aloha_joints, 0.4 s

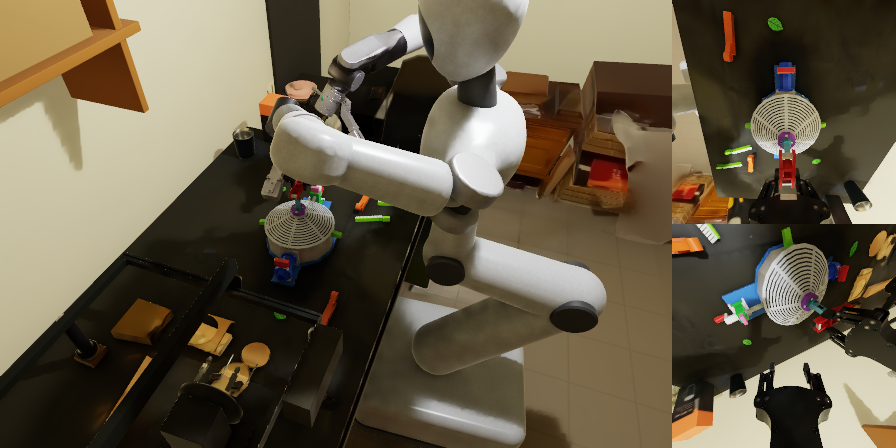R joints 110 55 -110 -114 -13 -9 50, 455 -110 243, 44 34 -84, 17 88 44, 53. L joints -115 18 121 -88 104 -44 37, 420 -2 212, 1 -26 -97, 100 4 0, 27. Camera 44 879 976, 21 -69 -69, -96 -29 0
[-2.014, 0.319, 2.104, -1.534, 1.823, -0.775, 0.648, 0.39, 1.928, 0.969, -1.928, -1.992, -0.226, -0.153, 0.871, 0.77]

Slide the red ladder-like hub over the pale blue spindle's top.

[-2.015, 0.317, 2.124, -1.522, 1.861, -0.732, 0.690, 0.00, 1.928, 0.969, -1.928, -1.992, -0.226, -0.153, 0.871, 0.77]
